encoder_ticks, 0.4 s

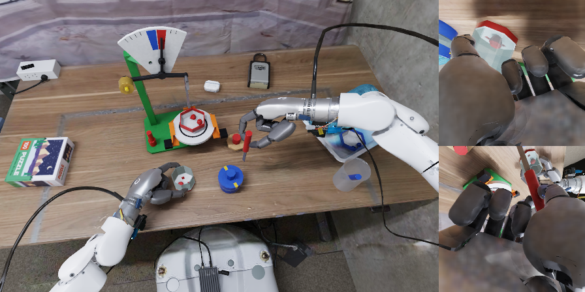R joints -47 -67 -17 -104 11 31 41, 429 -121 221, -30 55 -78, -88 -48 0, 12, tips -40 -154 232, -40 -175 234, -14 -136 142, 7 -136 145, 23 -141 130. L joints 75 47 26 -114 17 4 11, 424 75 32, 16 -73 -67, 98 21 1, 59, tips -43 131 233, -43 205 234, -12 139 144, 10 141 147, 28 145 133. Camera 98 -4 788, 50 -7 -86, -13 -99 0
1513,1291,1853,862,2178,2399,2513,12,-40,-154,232,-40,-175,234,-14,-136,142,7,-136,145,23,-141,130,2902,2587,2341,751,2238,2091,2176,59,-43,131,233,-43,205,234,-12,139,144,10,141,147,28,145,133

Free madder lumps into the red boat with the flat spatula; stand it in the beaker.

1493,1280,1866,854,2181,2392,2493,0,-40,-154,232,-40,-175,233,-14,-136,142,7,-136,145,23,-142,130,2899,2584,2344,758,2238,2084,2179,16,-43,130,233,-43,205,234,-12,139,144,10,141,147,28,145,133
